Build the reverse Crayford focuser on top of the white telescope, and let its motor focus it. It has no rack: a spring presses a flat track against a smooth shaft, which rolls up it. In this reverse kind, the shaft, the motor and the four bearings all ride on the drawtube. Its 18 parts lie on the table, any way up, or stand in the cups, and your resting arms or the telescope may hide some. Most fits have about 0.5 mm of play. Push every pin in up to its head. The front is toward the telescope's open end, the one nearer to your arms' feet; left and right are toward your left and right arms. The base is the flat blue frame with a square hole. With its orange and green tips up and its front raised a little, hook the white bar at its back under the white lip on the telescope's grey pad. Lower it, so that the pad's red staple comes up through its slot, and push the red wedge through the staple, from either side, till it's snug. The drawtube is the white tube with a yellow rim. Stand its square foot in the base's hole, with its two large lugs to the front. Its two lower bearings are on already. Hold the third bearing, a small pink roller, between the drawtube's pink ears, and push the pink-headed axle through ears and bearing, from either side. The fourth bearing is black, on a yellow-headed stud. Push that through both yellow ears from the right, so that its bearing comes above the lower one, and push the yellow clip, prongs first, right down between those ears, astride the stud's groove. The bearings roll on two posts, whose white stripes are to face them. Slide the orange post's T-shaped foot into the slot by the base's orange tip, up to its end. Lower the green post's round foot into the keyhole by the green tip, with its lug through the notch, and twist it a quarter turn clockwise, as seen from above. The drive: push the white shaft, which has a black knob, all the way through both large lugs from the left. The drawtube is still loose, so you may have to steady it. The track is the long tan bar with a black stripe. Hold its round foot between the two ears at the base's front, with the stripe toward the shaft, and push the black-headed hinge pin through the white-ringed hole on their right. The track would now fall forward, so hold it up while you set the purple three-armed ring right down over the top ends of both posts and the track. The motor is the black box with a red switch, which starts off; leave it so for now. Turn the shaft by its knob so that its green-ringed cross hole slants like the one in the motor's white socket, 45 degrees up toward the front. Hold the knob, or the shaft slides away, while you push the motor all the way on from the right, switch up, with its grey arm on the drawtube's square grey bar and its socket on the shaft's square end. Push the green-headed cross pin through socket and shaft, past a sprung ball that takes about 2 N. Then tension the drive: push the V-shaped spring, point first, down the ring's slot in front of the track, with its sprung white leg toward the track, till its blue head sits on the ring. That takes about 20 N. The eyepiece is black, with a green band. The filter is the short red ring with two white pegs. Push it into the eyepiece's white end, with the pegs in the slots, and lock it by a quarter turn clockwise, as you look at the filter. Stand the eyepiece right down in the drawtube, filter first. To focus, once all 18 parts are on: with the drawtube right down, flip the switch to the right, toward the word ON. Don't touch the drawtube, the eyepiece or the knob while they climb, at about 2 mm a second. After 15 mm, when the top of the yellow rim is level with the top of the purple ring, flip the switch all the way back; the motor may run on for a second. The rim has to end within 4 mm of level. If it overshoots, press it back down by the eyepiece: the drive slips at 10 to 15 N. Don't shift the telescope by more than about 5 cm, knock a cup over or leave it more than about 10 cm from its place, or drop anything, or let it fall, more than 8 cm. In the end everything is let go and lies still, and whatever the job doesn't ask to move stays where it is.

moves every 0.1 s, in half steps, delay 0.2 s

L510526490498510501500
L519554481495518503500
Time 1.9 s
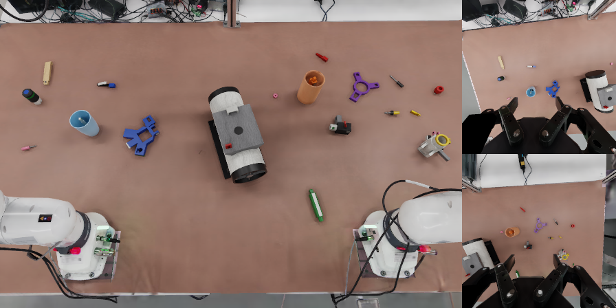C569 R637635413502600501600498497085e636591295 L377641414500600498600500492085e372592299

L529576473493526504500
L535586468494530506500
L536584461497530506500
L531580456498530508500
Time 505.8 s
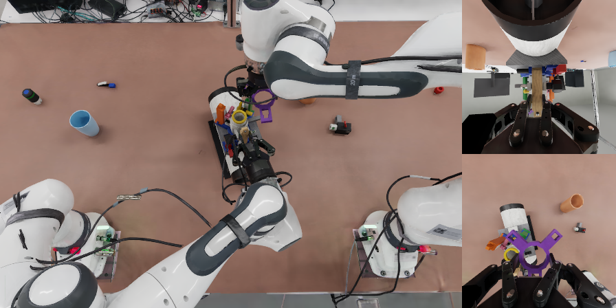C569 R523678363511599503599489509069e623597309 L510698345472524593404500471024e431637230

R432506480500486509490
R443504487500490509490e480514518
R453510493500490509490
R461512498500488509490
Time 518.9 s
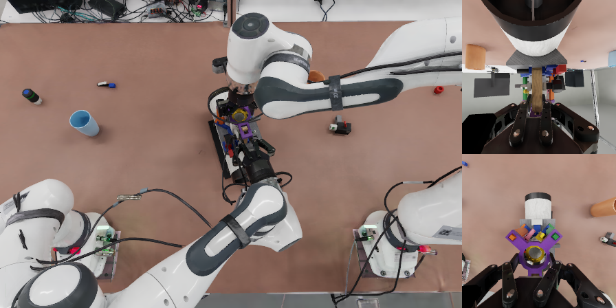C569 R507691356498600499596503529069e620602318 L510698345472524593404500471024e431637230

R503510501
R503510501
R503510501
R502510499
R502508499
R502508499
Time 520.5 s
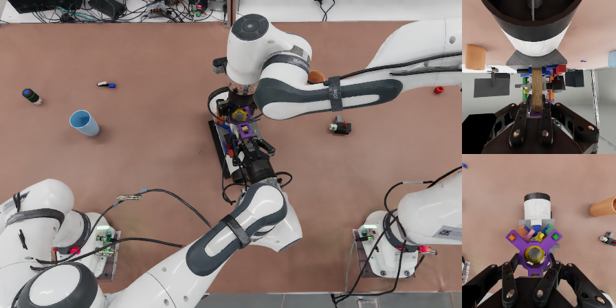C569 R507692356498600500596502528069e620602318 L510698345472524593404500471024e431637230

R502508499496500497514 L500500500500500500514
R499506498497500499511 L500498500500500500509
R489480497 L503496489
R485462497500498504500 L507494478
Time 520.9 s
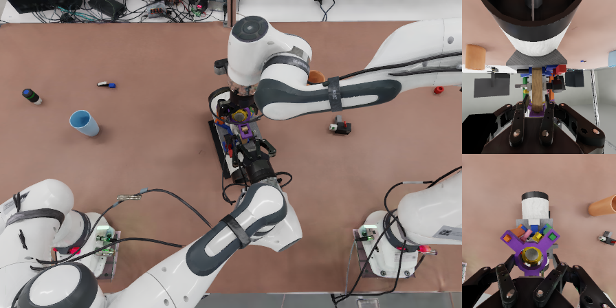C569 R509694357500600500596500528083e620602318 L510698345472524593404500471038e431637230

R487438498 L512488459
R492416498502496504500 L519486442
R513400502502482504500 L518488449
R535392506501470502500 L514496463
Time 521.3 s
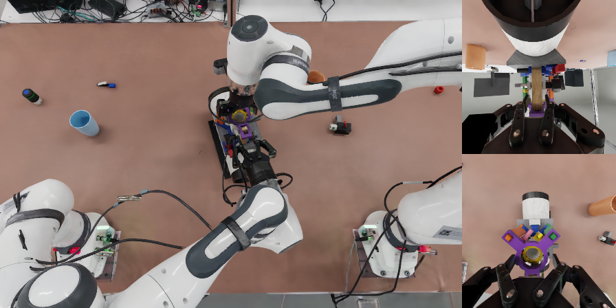C569 R507691356499600500596501528083e621601317 L511696342472523593404500471038e431637229

R540410508501470502500 L507502480
R561432508498470501500 L504506491
R574450508498470501500 L502506495e501488511
R590464506498468501500e557464433 L502506495e502488512
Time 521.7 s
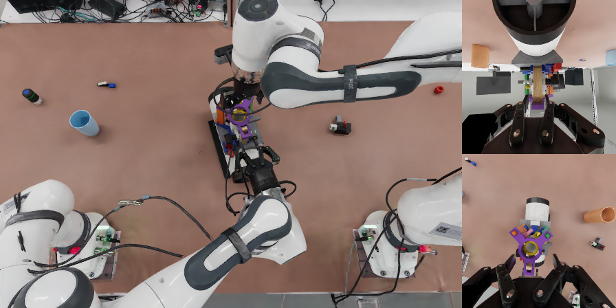C569 R511680358499600501592501539083e625599315 L512695338473522594404500472038e430637228

R597480507500470500500e567470444 L503506496
R600494508501472497500
R597504507501474497500
R565502504500480500500
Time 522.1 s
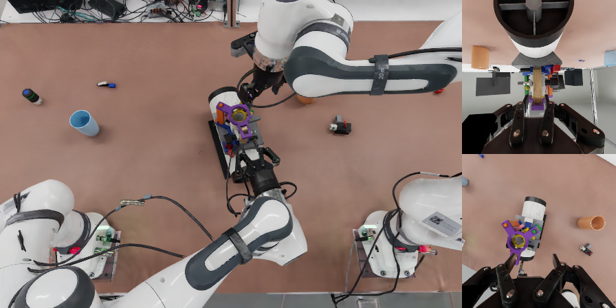C569 R524675361498600500585501553083e634597311 L512696337472523593404500472038e430636228

R562502505499480503493
R565500506498478505493
R577502509497474506493
R559496505496480509500
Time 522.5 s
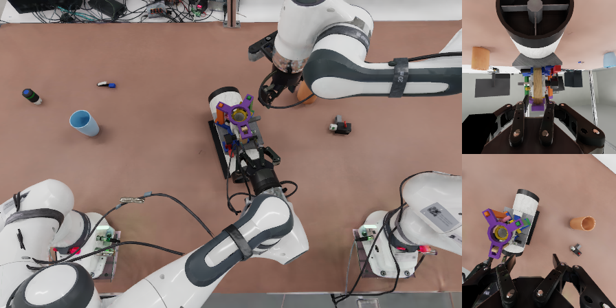C569 R538679364503600502580497561077e644596309 L513696338472525593404500471038e430635229

R563498503494480510500
R565502504496478509500
R578506506498476508500
R557502501498480508500
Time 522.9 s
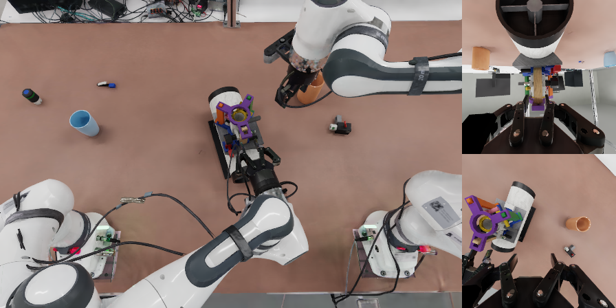C569 R549681366503600501574497567076e654599311 L513696338472524593404500471038e430635229

R560504502498482508494
R564506504499480507494
R574512508499478507495
R558506503499482507500
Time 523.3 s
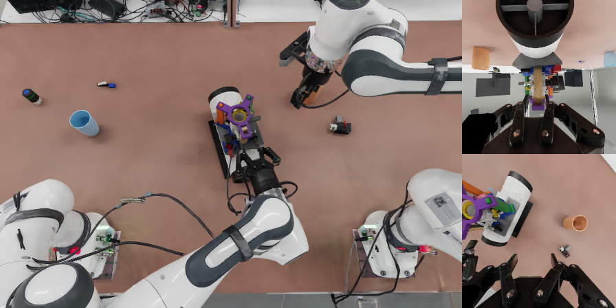C569 R559685368502600501569498573071e663602312 L513696338472524593404500471038e430635229

R561508504499482507500
R564512504499480507500
R573518509499478507500 Le500494504
R557510506499484507500 Le500494504
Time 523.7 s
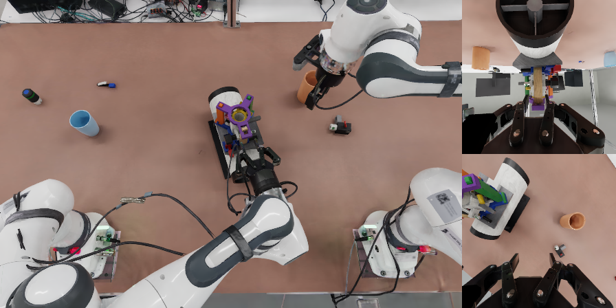C569 R570690370503600500563498578070e672606311 L513696338472524593404500471038e430635229

R557514506500484509494
R561520508500482509494 L498504501
R569528511501480506494
R552520508499484507500
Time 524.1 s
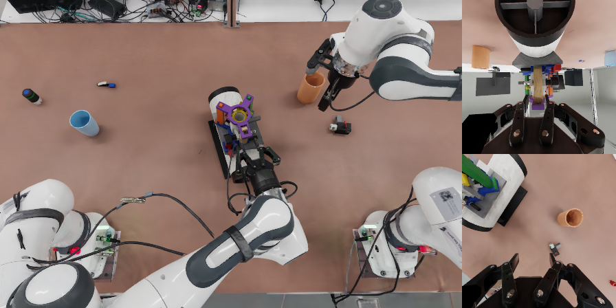C569 R579694371503600500558498582068e679609309 L513695338472523593404500472038e430635229

R552524508500482509500
R553528510500480509500
R562536514502480508500
R546526509500484509500
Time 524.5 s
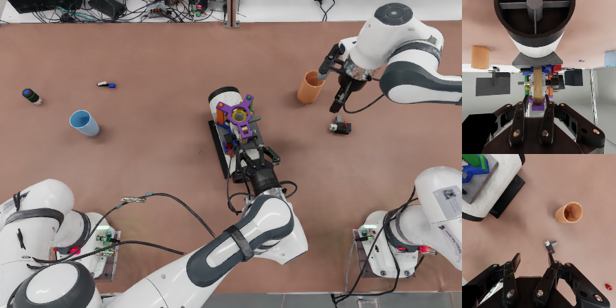C569 R589700373503600500551498586064e685613307 L513696338472523593404500471038e430635230

R544530510501484511494
R547534511503482510494
R553544515503480510494
R539532509502484508500
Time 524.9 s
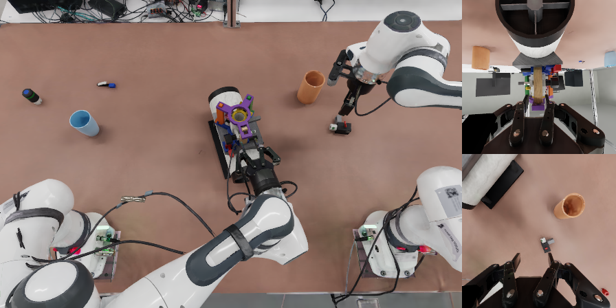C569 R599708375504600500544499590059e691617305 L513696338472524593404500471038e430634230

R539536509500482509500
R538542511502480508500
R544554515502478508500
R532538510503484510500
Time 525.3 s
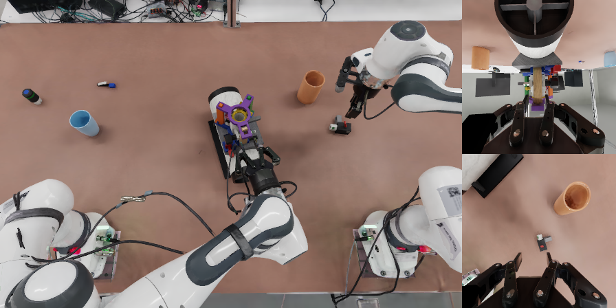C569 R607716376504600499537499593058e695621303 L512696338472524593404500471038e430634230

R527544508503482510500
R525550509503480510500
R528558510504478507500
R520546507502484508500
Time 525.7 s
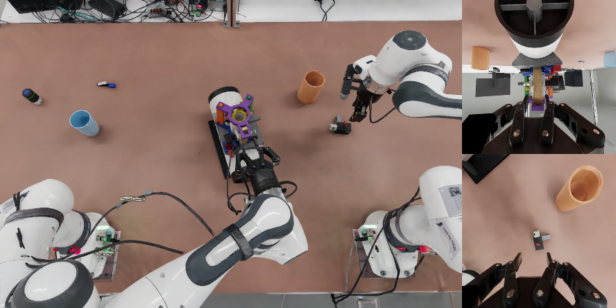C569 R613725378503600500528499596058e697623302 L512696338472524593404500471038e430634230

R510540506502484508500
R502532508502486508500
R500530509504486507500
R496526509503488505500
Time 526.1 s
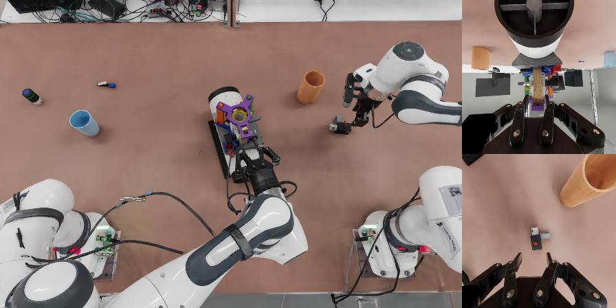C569 R617734378503600499522500597058e699626303 L512696338472524593404500471038e430634230

R493520508503488505500
R491514509503490505500
R490510510503492505500
R491510509501492506500
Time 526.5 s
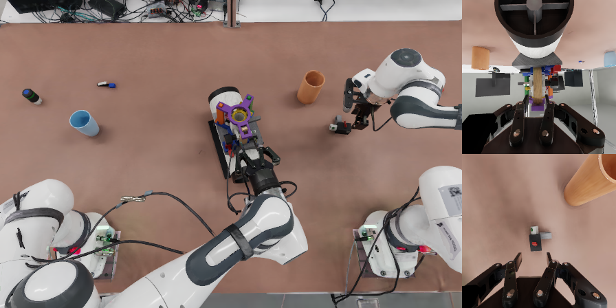C569 R618739378503600500518500598058e699627304 L512696338472524593404500471038e430634230

R491510509501492506500
R492510511501492506500
R491502514504494507500
R491496514504494507500
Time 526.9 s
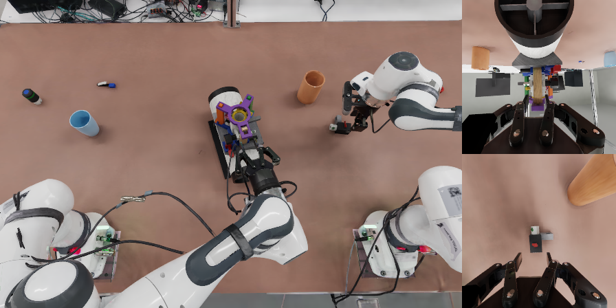C569 R619742377503600499515500599058e699628305 L512696338472524593404500471038e430634230

R490492515503496505500
R490490512503496505500
R490490512503496505500
R490490512503498505500
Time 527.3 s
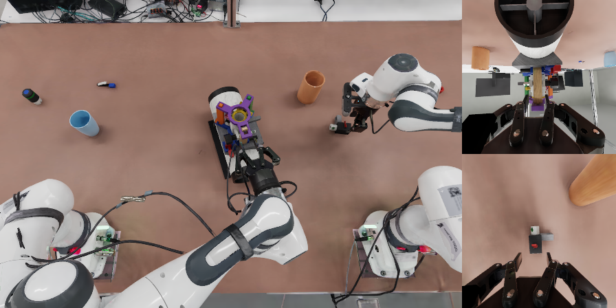C569 R619744378503600500514500599058e700629305 L512696338472524593404500471038e430634230

R492492511
R496492509
R499492507
R500494504
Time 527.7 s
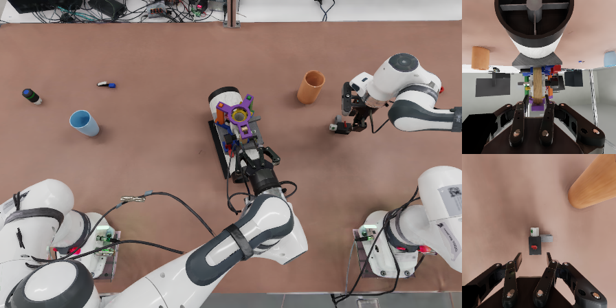C569 R618743378501600501513499599058e700629306 L512696338472524593404500471038e430634230

R501496502
R504498498
R504500498
R505500497
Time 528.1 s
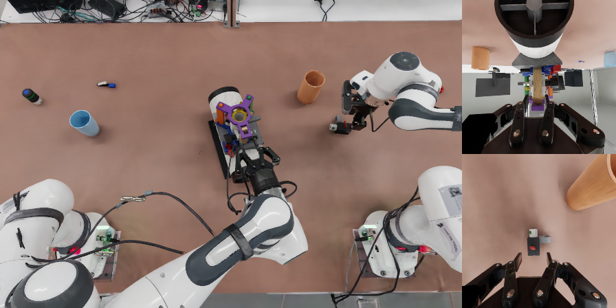C569 R617742379500600501513499599058e700629305 L512696338472524593404500471038e430634230

R505500497
R505500497
R504500498
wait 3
Le501480520
Le504460541
L499504498e504440563
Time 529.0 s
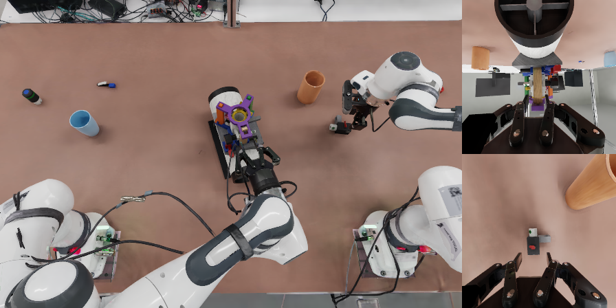C569 R618742379500600501513499599058e700629305 L513695338473523593404500472038e430633231

L500508496492498498500e505424586
L503502496489498497500e501416599
L504494498488498495500e499418605
L502492499491500496500e497430604
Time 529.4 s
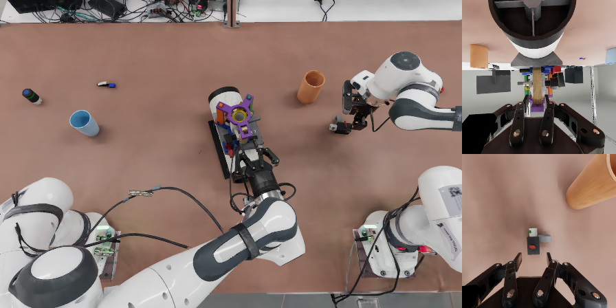C569 R618742379500600501513499599058e700629305 L512697338472519594404499472038e431629237

Le499446596
L496508497e505466590
L497516495506502503500e511484585
L498520496507500505500e517494586
